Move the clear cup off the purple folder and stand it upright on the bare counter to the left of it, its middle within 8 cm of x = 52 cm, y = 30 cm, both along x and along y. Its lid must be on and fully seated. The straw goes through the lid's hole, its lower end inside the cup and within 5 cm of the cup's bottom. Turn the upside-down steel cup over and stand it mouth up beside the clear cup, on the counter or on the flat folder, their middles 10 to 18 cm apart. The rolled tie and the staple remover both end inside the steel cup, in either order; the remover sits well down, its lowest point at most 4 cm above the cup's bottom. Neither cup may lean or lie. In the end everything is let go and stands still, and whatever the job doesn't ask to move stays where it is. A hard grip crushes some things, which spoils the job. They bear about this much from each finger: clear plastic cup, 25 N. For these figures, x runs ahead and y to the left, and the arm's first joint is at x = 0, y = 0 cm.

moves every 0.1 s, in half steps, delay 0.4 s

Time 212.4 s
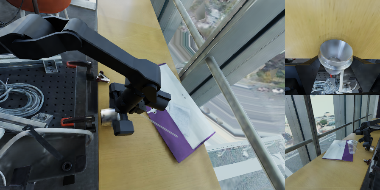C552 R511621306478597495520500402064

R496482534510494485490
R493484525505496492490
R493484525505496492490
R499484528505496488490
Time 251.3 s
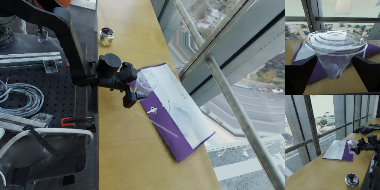C552 R540610340596521518518501402086

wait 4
R500500500500500500495
R500500500500500500495
R500500498500500502495
R500498502500500500495
R500498500500500500495
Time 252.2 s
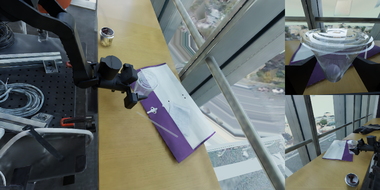C552 R541611340596519518518501402084

R500502500500500500495
R500500500500500500495
R500498500500500500495
R498480500500500500508
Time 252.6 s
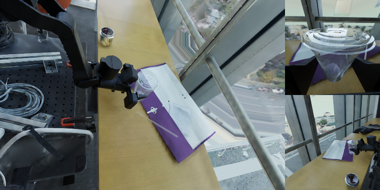C552 R541610340596520518518501402075

R498458500
R498468498
R500488500
hold
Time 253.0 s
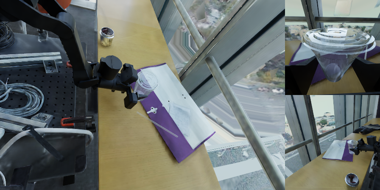C552 R541610340596520518518501402074

hold
R493500527500494500500
R471502602500476500500
R438502685500454500500
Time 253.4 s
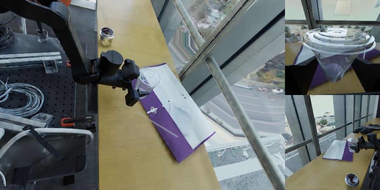C552 R541605340596519518518501402074

R403502735498440500500
R379502735498438500500
R377504694500446500500
R413502622500466500500
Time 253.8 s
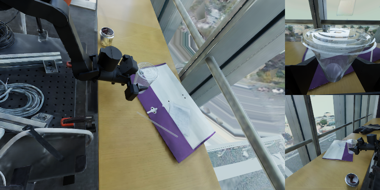C552 R537606353594520528528501404074

R463502546500486500500
R493500507
hold
hold
